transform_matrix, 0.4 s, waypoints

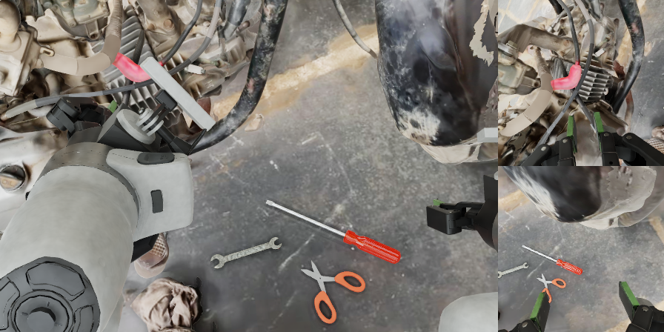R 350 -371 395, 47 -1 -88, -1 -100 1, 88. L 443 77 578, 72 -2 -69, -52 -68 -52, 26. Camera 138 -37 1183, 36 -4 -93, -11 -99 0
right matrix: 0.884 -0.011 0.467 0.350 -0.005 -1.000 -0.013 -0.371 0.467 0.009 -0.884 0.395; gripper: 0.088
left matrix: 0.460 -0.520 0.720 0.443 -0.737 -0.675 -0.017 0.077 0.495 -0.523 -0.694 0.578; gripper: 0.026

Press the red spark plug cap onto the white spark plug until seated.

left matrix: 0.135 -0.770 0.623 0.465 -0.990 -0.126 0.059 0.068 0.033 -0.625 -0.780 0.598
